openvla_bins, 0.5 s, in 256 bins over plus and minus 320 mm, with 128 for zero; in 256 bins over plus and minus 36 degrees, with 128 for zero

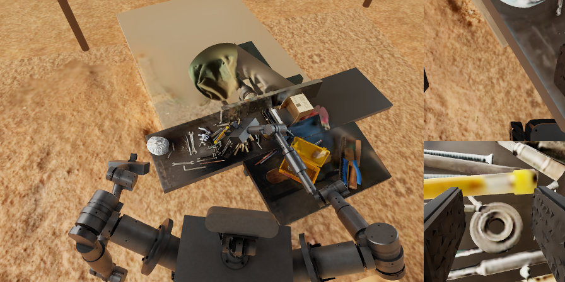R 96 -54 1473, -56 -1 83, 62 -67 41, 37. L -339 106 1257, 6 -4 100, 100 8 -6, 78. Camera 1240, 0 -53 -85

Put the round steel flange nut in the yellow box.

128 126 126 131 128 129 83 128 128 128 128 128 128 255
